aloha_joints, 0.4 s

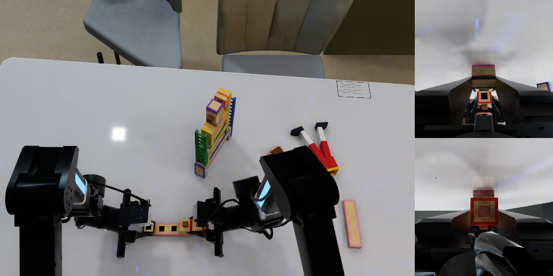R joints 18 146 58 25 -53 -61, 319 9 37, 2 87 -50, -100 2 1, 31. L joints -1 146 63 -5 49 92, 323 123 21, -1 -72 -70, 100 -4 3, 31. Camera 6 -11 1023, 50 -2 -86, -4 -100 1
[-0.021, 2.540, 1.099, -0.088, 0.854, 1.614, 0.37, 0.311, 2.543, 1.020, 0.430, -0.917, -1.066, 0.37]

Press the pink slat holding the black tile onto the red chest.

[-0.024, 2.540, 1.097, -0.086, 0.826, 1.600, 0.58, 0.315, 2.537, 1.018, 0.431, -0.921, -1.059, 0.58]
